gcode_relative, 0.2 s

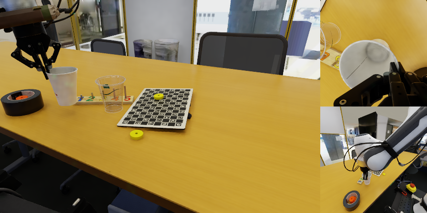R 436 167 138, 8 -12 -99, -71 69 -14, 6. Camera -6 -369 332, 83 34 -44, 37 -93 -1

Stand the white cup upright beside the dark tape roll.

G91 G1 X0.4 Y0.3 Z-15.4 A0.0 B-0.1 C0.2 S0.0
